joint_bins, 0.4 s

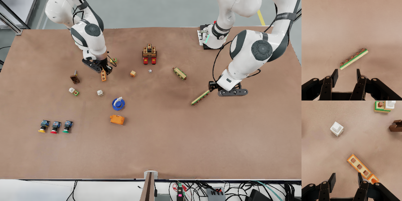R joints 79 -7 -44 -156 -24 145 88, 314 -318 99, 4 -17 -98, -52 -85 13, 54. L joints -43 3 27 -128 -3 130 -16, 504 382 201, -3 -2 -100, 4 -100 2, 46. Camera 826 28 928, -33 -2 -94, 0 100 -2

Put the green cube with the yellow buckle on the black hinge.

137 122 130 122 121 123 86 152 128 128 128 128 129 129 127 130
